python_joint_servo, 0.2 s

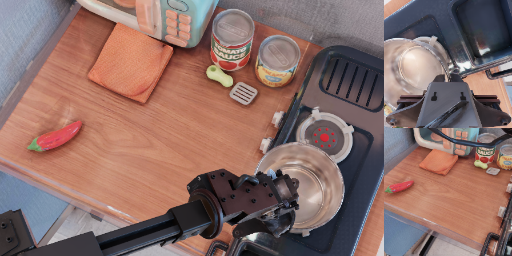R joints -37 4 25 5 49 74, 260 -179 111, 20 -8 -98, -89 40 -21, 8. Camera 38 -182 854, 35 18 -92, 45 -89 0
arm.servo_j([-0.640, 0.064, 0.442, 0.079, 0.856, 1.294])
arm.gripper.move(0.008)

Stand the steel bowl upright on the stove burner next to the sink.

arm.servo_j([-0.651, 0.091, 0.434, 0.068, 0.826, 1.331])
arm.gripper.move(0.000)
